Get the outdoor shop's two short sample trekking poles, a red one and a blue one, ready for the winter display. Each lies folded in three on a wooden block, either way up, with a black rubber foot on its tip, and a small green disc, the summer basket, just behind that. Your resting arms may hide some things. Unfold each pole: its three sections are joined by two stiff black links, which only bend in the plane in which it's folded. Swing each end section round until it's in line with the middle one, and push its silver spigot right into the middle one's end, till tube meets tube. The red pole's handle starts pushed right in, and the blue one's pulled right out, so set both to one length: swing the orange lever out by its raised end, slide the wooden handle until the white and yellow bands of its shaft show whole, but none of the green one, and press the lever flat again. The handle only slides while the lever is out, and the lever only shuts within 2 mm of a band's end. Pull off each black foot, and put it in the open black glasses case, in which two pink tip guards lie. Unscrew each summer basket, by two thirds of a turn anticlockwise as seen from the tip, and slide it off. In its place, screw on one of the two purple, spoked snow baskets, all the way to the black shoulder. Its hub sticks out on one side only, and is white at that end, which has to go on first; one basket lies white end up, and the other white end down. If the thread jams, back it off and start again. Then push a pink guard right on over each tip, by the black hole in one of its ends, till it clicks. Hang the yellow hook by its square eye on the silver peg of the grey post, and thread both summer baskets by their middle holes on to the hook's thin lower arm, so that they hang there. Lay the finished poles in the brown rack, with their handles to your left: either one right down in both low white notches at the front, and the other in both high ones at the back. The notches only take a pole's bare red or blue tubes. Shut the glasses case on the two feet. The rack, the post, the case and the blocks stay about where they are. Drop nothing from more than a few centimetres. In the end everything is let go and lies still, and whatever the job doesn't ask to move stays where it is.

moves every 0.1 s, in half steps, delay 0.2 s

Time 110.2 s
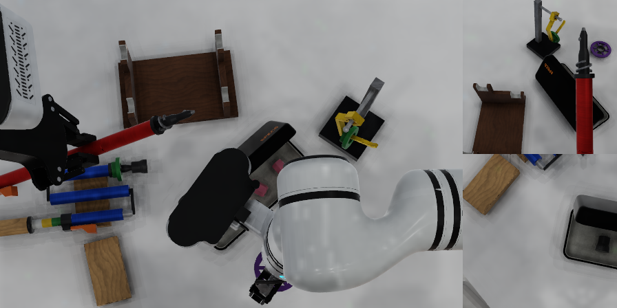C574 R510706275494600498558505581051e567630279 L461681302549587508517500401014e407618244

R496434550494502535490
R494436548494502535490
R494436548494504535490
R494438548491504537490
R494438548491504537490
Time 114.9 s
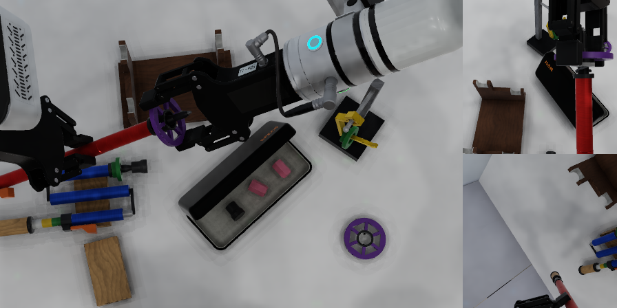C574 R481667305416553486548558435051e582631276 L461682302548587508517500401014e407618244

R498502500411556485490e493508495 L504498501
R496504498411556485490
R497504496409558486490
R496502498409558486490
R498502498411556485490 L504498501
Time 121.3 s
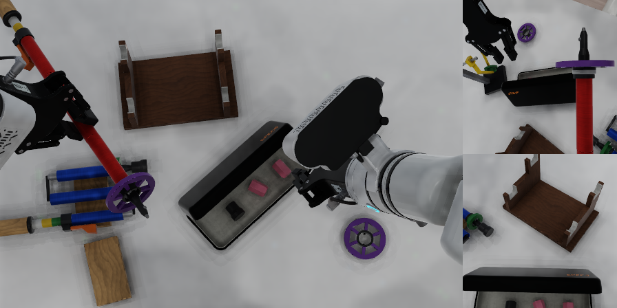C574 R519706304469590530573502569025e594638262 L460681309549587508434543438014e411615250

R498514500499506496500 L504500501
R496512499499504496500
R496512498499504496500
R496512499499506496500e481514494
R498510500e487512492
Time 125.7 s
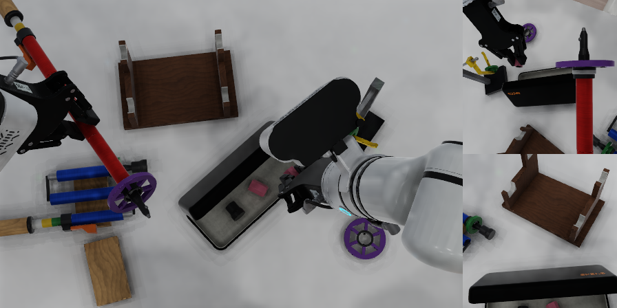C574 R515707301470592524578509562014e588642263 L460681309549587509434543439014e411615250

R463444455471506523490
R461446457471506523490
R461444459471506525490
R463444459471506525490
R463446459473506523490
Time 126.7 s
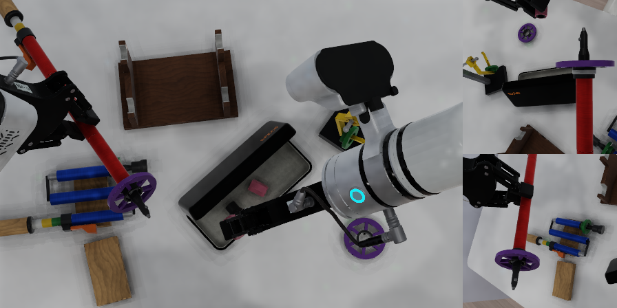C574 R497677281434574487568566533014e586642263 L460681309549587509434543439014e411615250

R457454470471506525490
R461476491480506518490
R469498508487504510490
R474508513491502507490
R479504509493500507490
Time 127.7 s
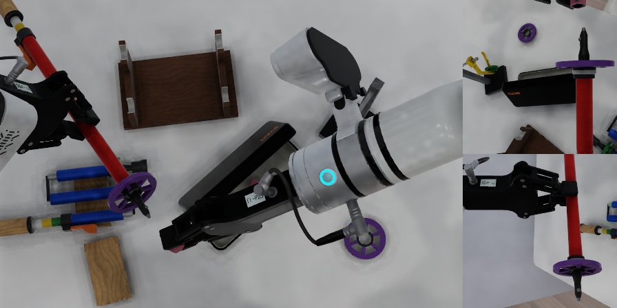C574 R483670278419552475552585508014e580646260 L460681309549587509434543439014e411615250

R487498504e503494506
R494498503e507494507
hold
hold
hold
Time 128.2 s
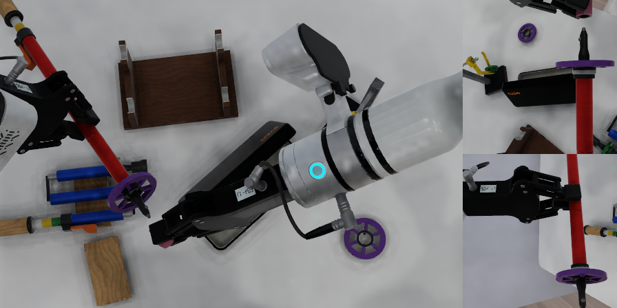C574 R481670278417550474550586507014e579646261 L460681309549587509434543439014e411615250

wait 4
R496502503496502499490
R489502509
R486504512
R486504514
R486506516
R484506518
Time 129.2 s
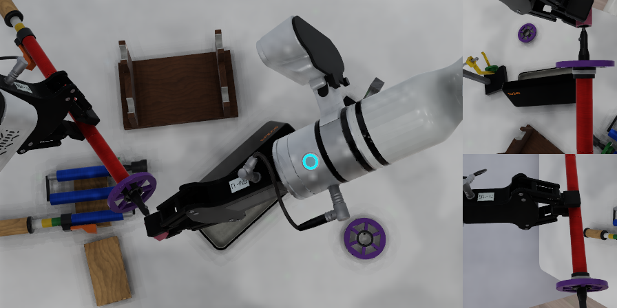C574 R479671281417550474550586505014e578645263 L460681309549587509434543439014e411615250

R490504513e500490514
R493504511e502488514
R492504513
R490506513
R495502509
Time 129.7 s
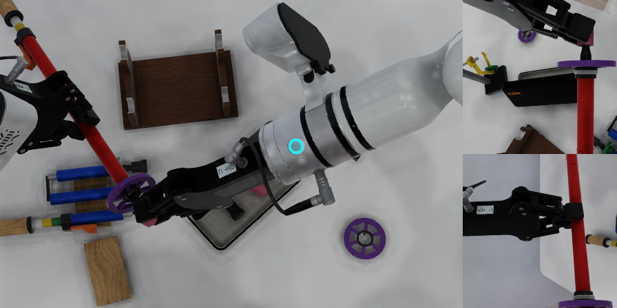C574 R476672284417550473550586505014e576643266 L460681309549587509434543439014e411615250

R495502509 L502498496
R495502511 L504498497
R497500508 L504498497
R502498502 L506496497
R504496501 L507496495
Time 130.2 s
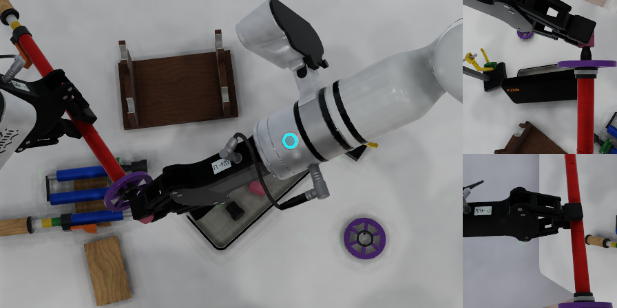C574 R475672284418550473550586505014e576642267 L459682310548587509434543438014e411615250

L504498497
Re510496503
R499502504e508494503
R499502506
R499502506
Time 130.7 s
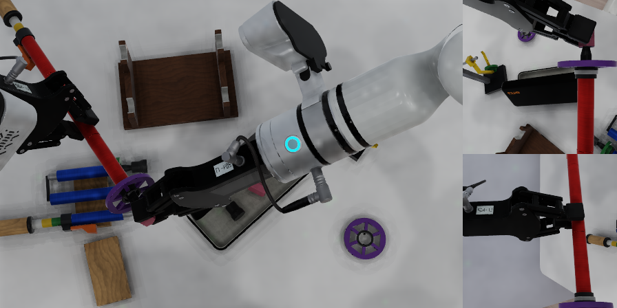C574 R476672284417549473550586505014e577642267 L460681309549587509434543438014e411615250

R499502506
R499502504
R499502504
R499500504
R499500504
R499502504
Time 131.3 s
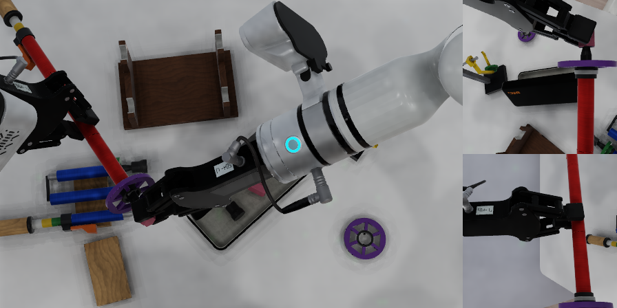C574 R476672284417550473550586505014e577642267 L460681309549587509434543438014e411615250

R499502504
R499502504
R499502504500502500516
R499500504500502500516
R499500504500500500514
R503500492 L493504507
R501498494 L493502505
R501498496 L496502503
hold
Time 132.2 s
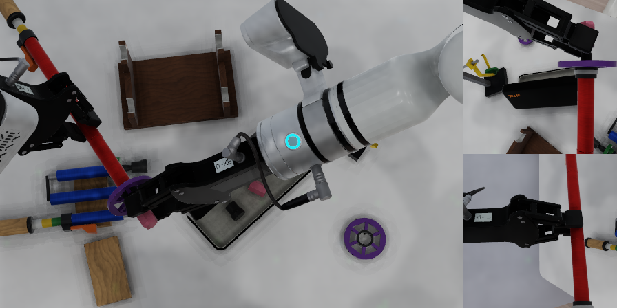C574 R476672285417550474550586505029e578642267 L460681309549587508434543439014e411615250

R522488505
R541476511
R552470519
R552470517
R561478516504506499494
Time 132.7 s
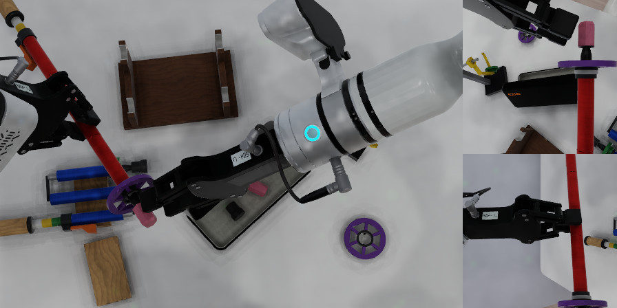C574 R481669286417549473550586505029e581640267 L460681309549587508434543439014e411615250

R569484515506512499494
R571492513506514501500
R571492513508512501500 L508502513502490500490
R573490513508512501500 L519506527506478503490
R569490513506512501500 L525508527507478505490
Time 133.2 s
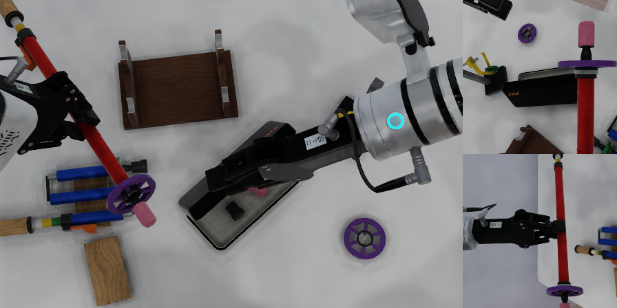C574 R496663290415550482550586506024e592639263 L460681310549587509435543437014e411615250

R569490511506512501500 L523510525505480505490
R571488511508512501500 L523510527505476505490
R569490513508514501500 L523510525507478505490
R569492511508514501500 L525510525507480505490
R573490511508512501500 L525510527507476505490
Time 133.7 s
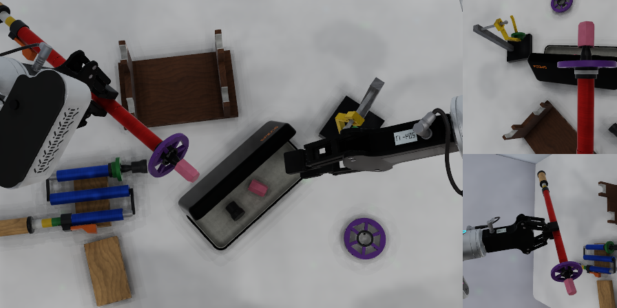C574 R513659293413550494549587507024e603638253 L465683317542588524449544426014e411619248

R569490511506512499500 L527506528507478505490
R569490511506512501500 L527506528507480505490
R571488511508512501500 L525508529507478505490
R569490511506514501500 L527508526507480505490
R540496505502508500500 L530508532509474507490
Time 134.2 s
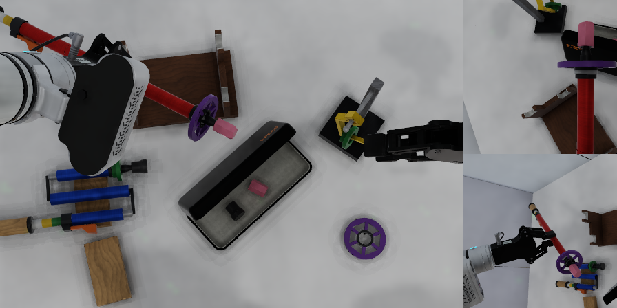C574 R532656297413549509549587508024e611636243 L470686325529588538466547418014e417622250

R512502500 L535508539509468507490
L541510540511468507490
L539512539511468509490
L537514539509466509490
L539512539509466509490
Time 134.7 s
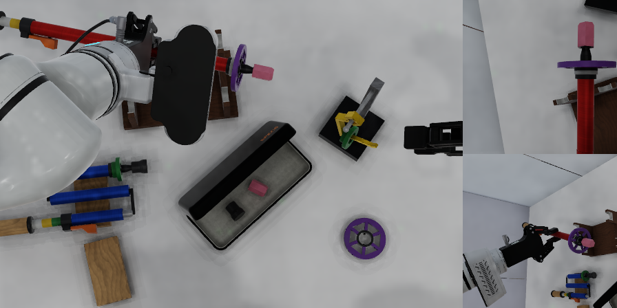C574 R537655297413548512550587508024e613635239 L477689335510585551489552416014e431626256

L540526537509468509490
L538536535509470507490
L528526520505482505490e562478518
L519526506e527478513
L503528506
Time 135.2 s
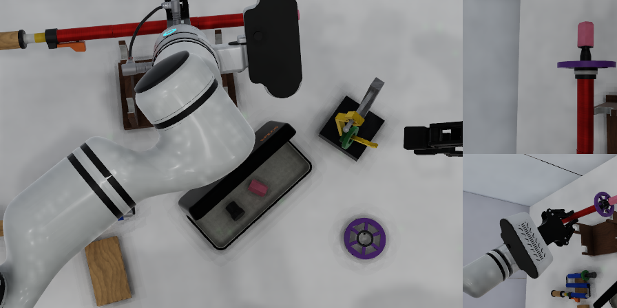C574 R537655297413548512549587507024e613635239 L483695343491582557509558419014e450626261

L496532503
L504528501
L504524501500498502490e512492503
L502518500e511488507
L506510503
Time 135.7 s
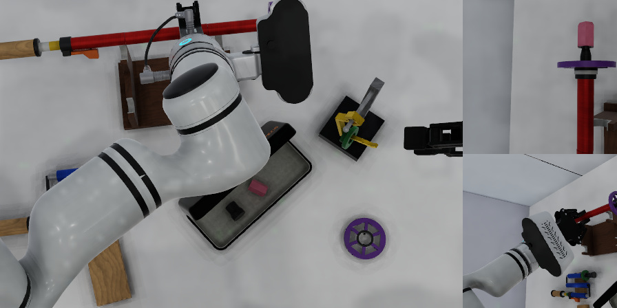C574 R537655297413548512549587507024e613635239 L484702344489581557510558419014e454625262

L502512502
L502514500
L504512499
L502510500
L502506500e501492504
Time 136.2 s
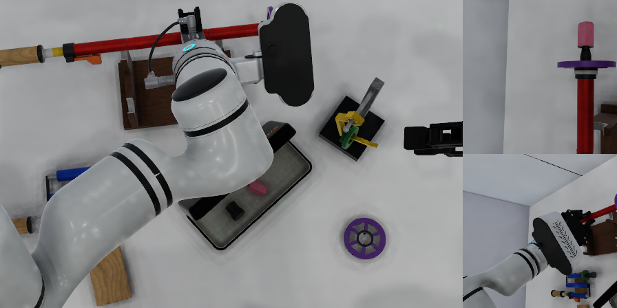C574 R537655297413548512549587507024e613635239 L485705345489581557510558419014e457624262

Le499490506
L499496504
L498496504
L498496502
hold
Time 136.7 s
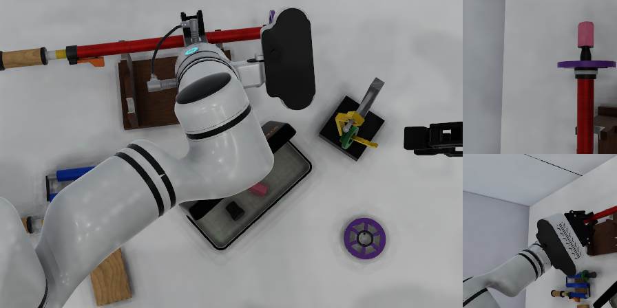C574 R537655297413548512549587507024e613635239 L485707344489581557510558419014e457623263

hold
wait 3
L500512500
L500522500
L504530497498500498490
L506530497
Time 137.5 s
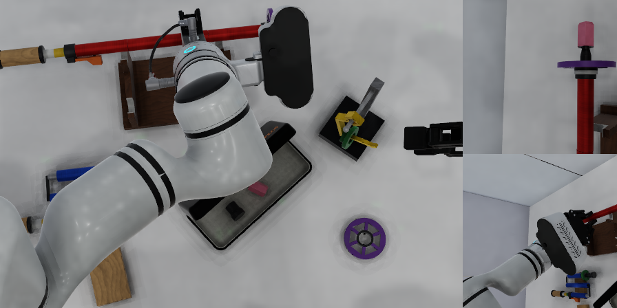C574 R537655297413548512549587507024e613635239 L485707345488581557510558419014e458623263

L504522497
L506514497e510494503
L506506499498502500514e505490505
L504500501498502500508
L502502500500500498507
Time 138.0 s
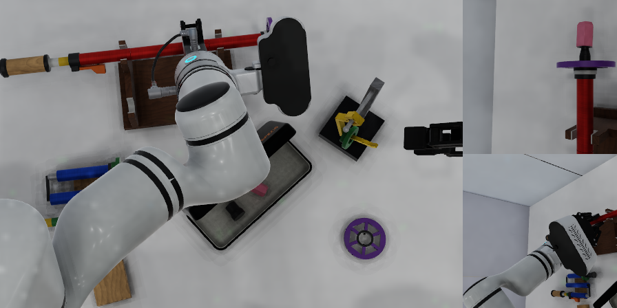C574 R537655297413548512549587507024e613635239 L485713345489582557510558419015e460624262

hold
hold
hold
L504474482
L506450465
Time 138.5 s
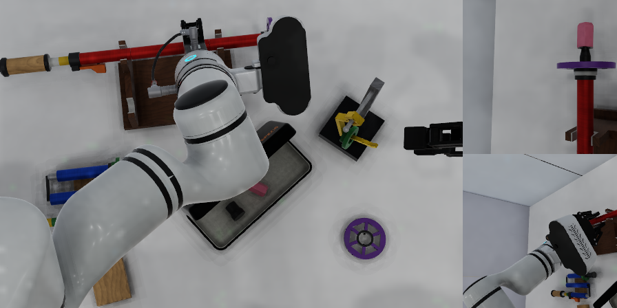C574 R537655297413548512549587507024e613635239 L485713345489582557510558419023e459623262

L501440462
L495440463
L497464479e480476512
L497488496e495484507
L496498501
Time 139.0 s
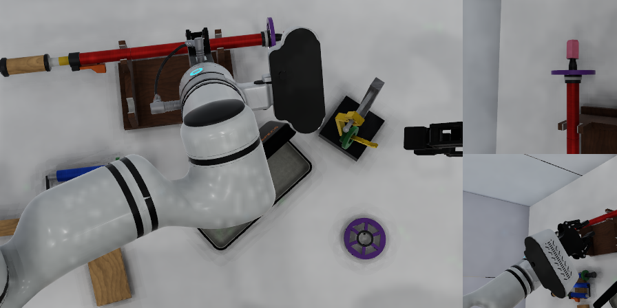C574 R537655297413548512549587507024e613635239 L487701336490582557510557419023e451620264

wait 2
Le502500500
L496502498498494498500e500500500
L491504495497488494500e498500500
L485506494497480490500e492502499
L479508491498476486500e490502499
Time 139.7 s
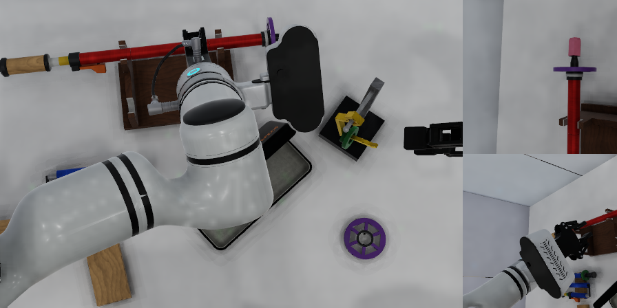C574 R537655297413548512549587507024e613635239 L486701336489582556514557419023e450619265

L473508491498470484500e486502498
L469508488496464483500e486502498
L470510486494460481500e486504498
L466512484495456477500e482504496
L460512481497452477500e476504495
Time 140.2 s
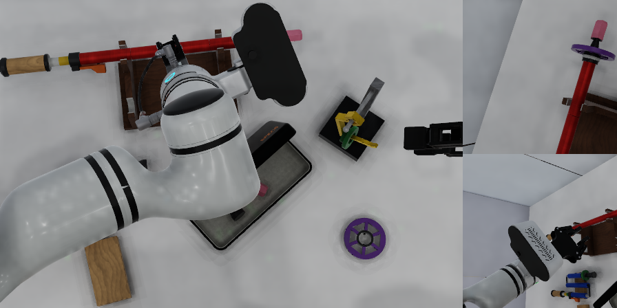C574 R537655297413548512549587507024e613635239 L481702333488585551542551425023e448619265

L460512479497448477500e478504495
L463514477495446475500e478504495
L461514475495442473500e477504493
L459512473495438475500e475504493
L461512471495438475500e477504493
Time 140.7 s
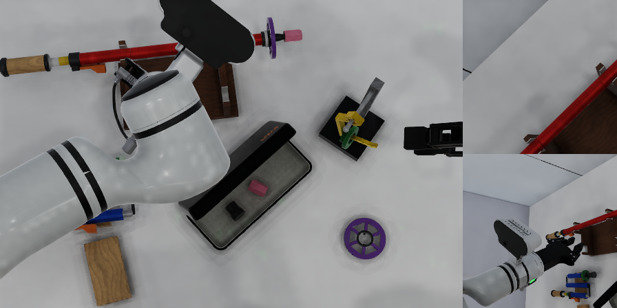C574 R537655297413548512549587507024e613635239 L471706328486590540585532458023e442620264

L461512471495436475500e475506491
L460512469495434477500e475506491
L464510467495434477500e477504491
L464510465495434479500e475504491
L466508465495432479500e475504489
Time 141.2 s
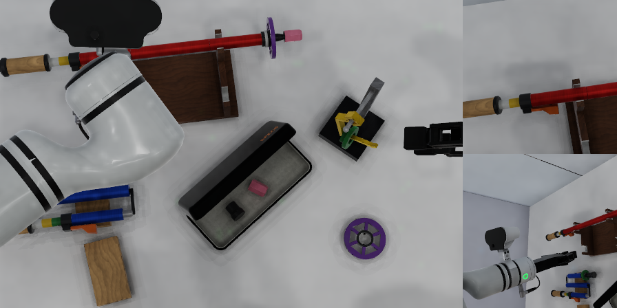C574 R537655297413548512549587507024e613635239 L463709321486595529599512507023e437621262

L470508466494434481500e477504489
L470506466494436483500e477504489
L472506466492436483500e477504489
L474504468492436485500e477504489
L476502469494438487500e479504487
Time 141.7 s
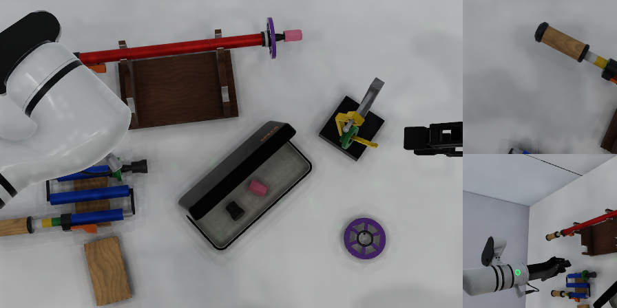C574 R537655297413548512549587507024e613635239 L456711312490598517577497563023e431622259

L478502469494442487500e477504487
L479502471493446489500e479502487
L481500473493450491500e481502490
L485500476493454491500e483502490
L487500478495456493500e485502490
